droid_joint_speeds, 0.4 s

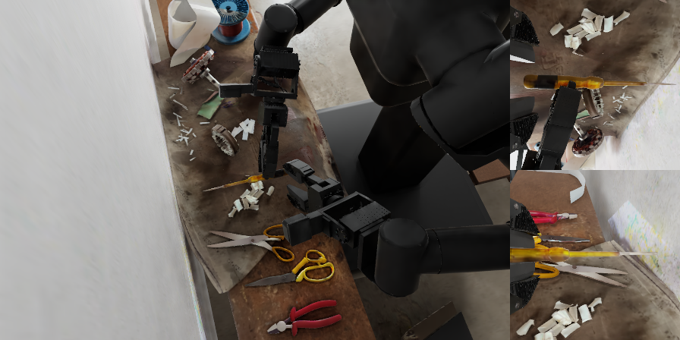R joints 19 -24 23 -125 -87 44 -31, 230 60 143, 29 73 -61, 1 -64 -77, 14. L joints 44 30 13 -134 88 59 8, 184 97 159, 31 -73 -61, 0 -65 76, 37. Camera 357 449 1043, -10 -41 -91, -97 25 0

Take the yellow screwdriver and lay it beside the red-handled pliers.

[0.00, 0.00, 0.00, 0.00, 0.00, 0.00, 0.00, 1.00, -0.14, -0.07, -0.20, 0.09, -0.15, -0.05, 0.01, 1.00]
